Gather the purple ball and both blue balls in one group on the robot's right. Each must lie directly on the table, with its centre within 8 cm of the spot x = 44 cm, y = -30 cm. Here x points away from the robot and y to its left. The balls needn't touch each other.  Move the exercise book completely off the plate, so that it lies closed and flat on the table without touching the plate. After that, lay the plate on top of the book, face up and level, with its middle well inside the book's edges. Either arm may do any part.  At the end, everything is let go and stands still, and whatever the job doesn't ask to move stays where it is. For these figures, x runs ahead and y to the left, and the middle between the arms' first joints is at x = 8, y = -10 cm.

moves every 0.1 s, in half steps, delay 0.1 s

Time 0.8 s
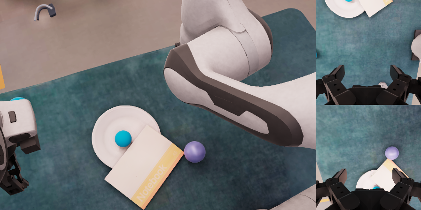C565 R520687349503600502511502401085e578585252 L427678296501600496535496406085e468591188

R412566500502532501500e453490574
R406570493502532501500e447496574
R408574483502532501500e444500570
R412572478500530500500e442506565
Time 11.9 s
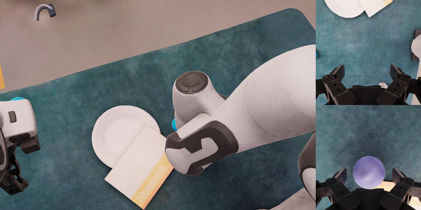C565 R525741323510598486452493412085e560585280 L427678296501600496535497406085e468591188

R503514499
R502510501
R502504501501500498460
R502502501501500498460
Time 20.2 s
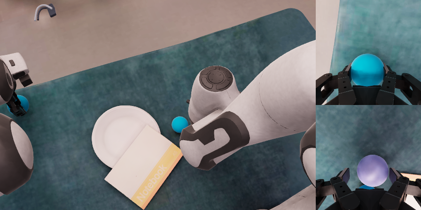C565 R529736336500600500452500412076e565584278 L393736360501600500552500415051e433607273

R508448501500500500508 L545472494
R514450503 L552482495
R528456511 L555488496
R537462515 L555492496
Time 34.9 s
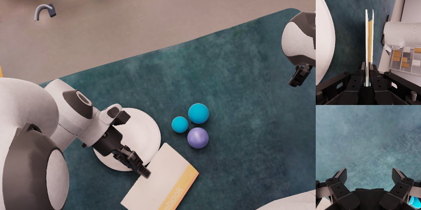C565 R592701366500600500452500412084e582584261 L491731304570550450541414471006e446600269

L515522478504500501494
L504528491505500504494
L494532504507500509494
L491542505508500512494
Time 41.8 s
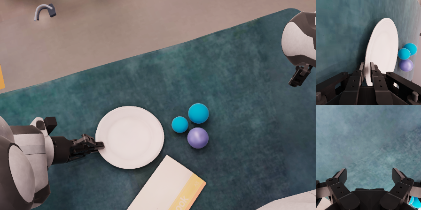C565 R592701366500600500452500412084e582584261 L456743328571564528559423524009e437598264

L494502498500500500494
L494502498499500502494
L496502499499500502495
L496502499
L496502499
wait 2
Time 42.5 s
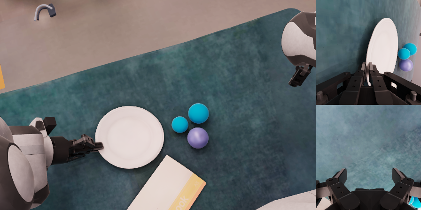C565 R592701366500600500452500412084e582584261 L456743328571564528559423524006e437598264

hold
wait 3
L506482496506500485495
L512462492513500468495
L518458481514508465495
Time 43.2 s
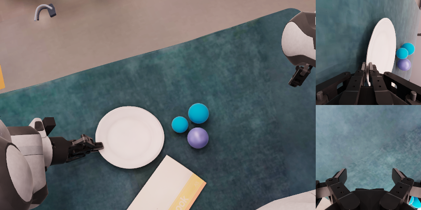C565 R592701366500600500452500412084e582584261 L457741328575559530555419523005e436598264

L522472477510514476500
L537482476505528487500
L541486473504536495500
L541494467501540498497
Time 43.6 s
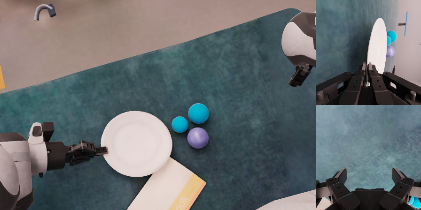C565 R592701366500600500452500412084e582584261 L462736322586546521545411511003e433599264

L544496466499538497497
L544498464499538497497
L542496465499538497497
L543496463499538497497
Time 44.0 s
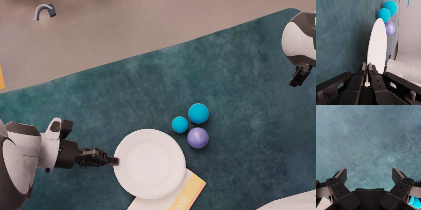C565 R592701366500600500452500412084e582584261 L470736314588546495546411498003e435600266

L542496465499538497497
L527496481499522497497
L521500485499520497497
L519502479501524496497
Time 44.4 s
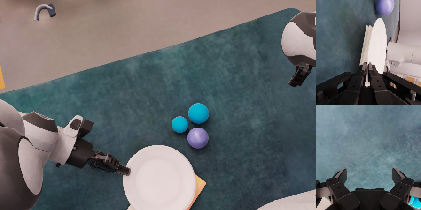C565 R592701366500600500452500412084e582584261 L477736307585546475545411488003e438601268

L528504479500526496497
L523508490501512498497
L512508492
L507508492
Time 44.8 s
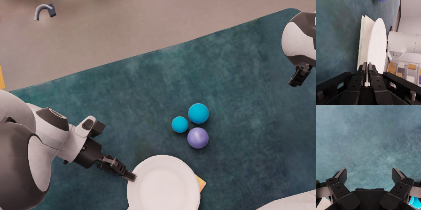C565 R592701366500600500452500412084e582584261 L481738303581547465543412482003e440603271

L511508494
L512510496
L512508496
L512508496
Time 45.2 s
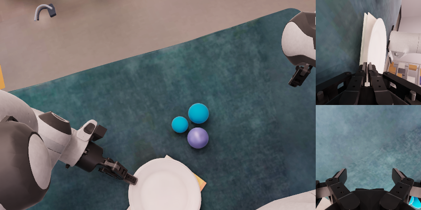C565 R592701366500600500452500412084e582584261 L482740302581546465543411482003e439603272

L510502497
L506500500
L504498501
L504498501
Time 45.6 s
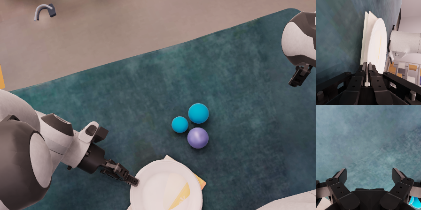C565 R592701366500600500452500412084e582584261 L483741302581546465543411482003e439604272

L504496501
L504496501
L504498501
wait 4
L500498500500500500531
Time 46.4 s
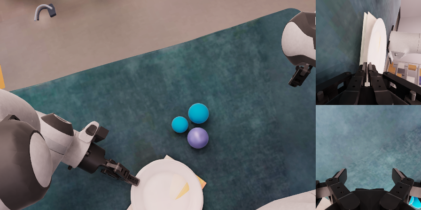C565 R592701366500600500452500412084e582584261 L483741302582546465542411482003e439604272

L500498500500500500531
L485496505500500500529
L472494511500500500520
L463482513498500499516
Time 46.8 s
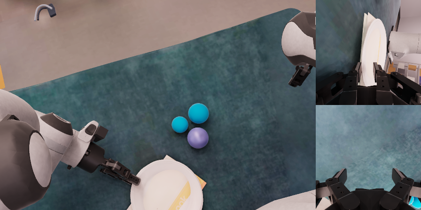C565 R592701366500600500452500412084e582584261 L481740303582546465542411482033e439603272

L465472512498500499507
L472448511500502500520
L477426508499502502515
L481414505499500502528
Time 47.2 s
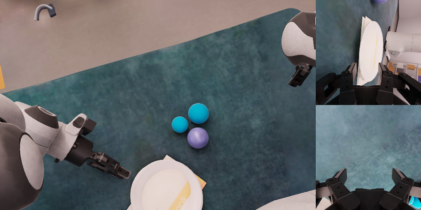C565 R592701366500600500452500412084e582584261 L475731306582545465541411482051e438600267

L480418503499500502518
L480424501498500499531
L479422505498500499524
L486454503499500502515
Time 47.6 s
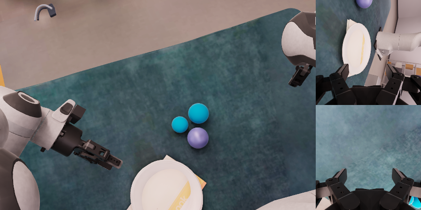C565 R592701366500600500452500412084e582584261 L472716307582545465541411482075e441594258

L494486498499502502506
L502508494
L501506498
hold
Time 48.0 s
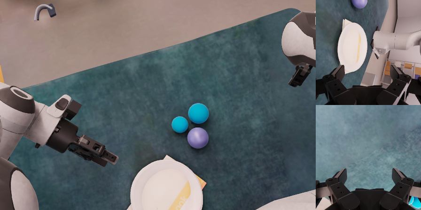C565 R592701366500600500452500412084e582584261 L471712307582545465541411482085e441592256

hold
hold
hold
hold
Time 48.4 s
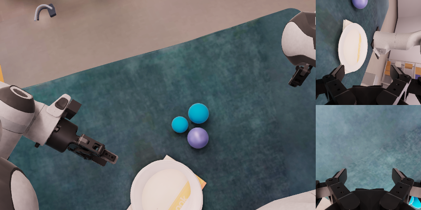C565 R592701366500600500452500412084e582584261 L470712307582545465541411482085e441592256

hold
hold
hold
hold
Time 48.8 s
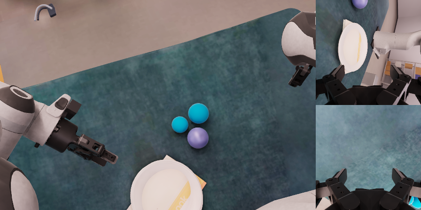C565 R592701366500600500452500412084e582584261 L470712307582545464541411482085e441592255

hold
hold
hold
hold
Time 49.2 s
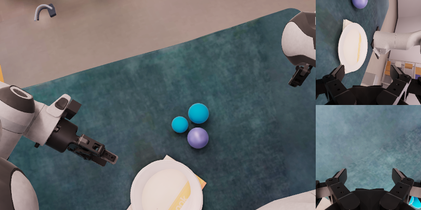C565 R592701366500600500452500412084e582584261 L470712307582545464541411482085e441592255

hold
hold
hold
hold
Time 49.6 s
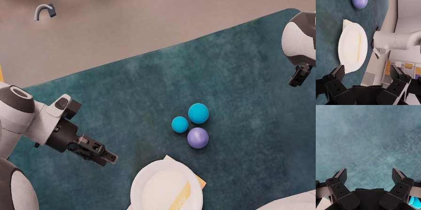C565 R592701366500600500452500412084e582584261 L470712307582545464541411482085e441592255

done
